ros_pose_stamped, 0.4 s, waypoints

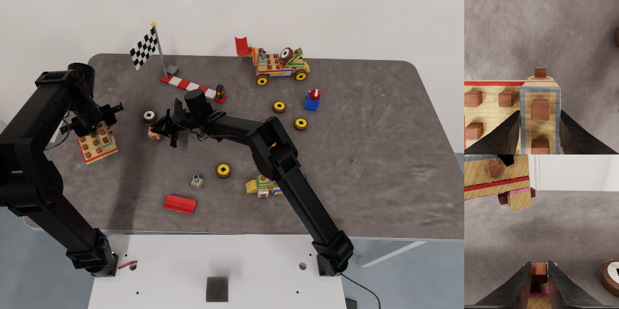R 414 215 82, -2 95 -30, 100 2 -2, 13. L 362 352 147, 23 12 -97, 49 -87 0, 31. Camera -142 -32 836, 52 -1 -86, 0 -100 1
right_pose: {position: {x: 0.4136, y: 0.2149, z: 0.0825}, orientation: {x: -0.567, y: -0.571, z: -0.410, w: 0.428}}
right_gripper: {position: 0.0133}
left_pose: {position: {x: 0.3617, y: 0.3523, z: 0.1466}, orientation: {x: -0.958, y: -0.254, z: -0.127, w: 0.031}}
left_gripper: {position: 0.0311}

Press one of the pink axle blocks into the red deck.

right_pose: {position: {x: 0.3548, y: 0.1467, z: 0.0748}, orientation: {x: -0.522, y: -0.605, z: -0.389, w: 0.457}}
right_gripper: {position: 0.0000}
left_pose: {position: {x: 0.3616, y: 0.3523, z: 0.1468}, orientation: {x: -0.958, y: -0.254, z: -0.127, w: 0.031}}
left_gripper: {position: 0.0000}
